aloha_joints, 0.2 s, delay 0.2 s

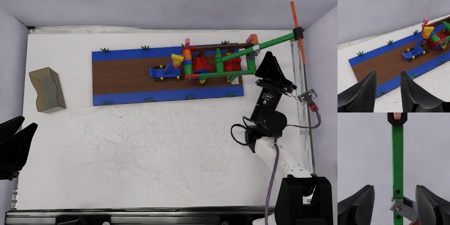R joints 1 117 58 78 20 48, 554 -326 231, 89 -31 32, 5 -63 -77, 47. L joints 10 67 89 -28 36 -2, 340 264 444, 89 -44 -10, -43 -90 9, 23. Camera 310 -6 841, 13 -1 -99, 0 -100 1
[0.172, 1.177, 1.556, -0.486, 0.624, -0.033, 0.27, 0.016, 2.043, 1.013, 1.353, 0.343, 0.833, 0.54]

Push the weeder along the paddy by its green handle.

[0.172, 1.177, 1.556, -0.486, 0.624, -0.033, 0.28, 0.013, 2.099, 1.133, 1.245, 0.323, 0.833, 0.56]
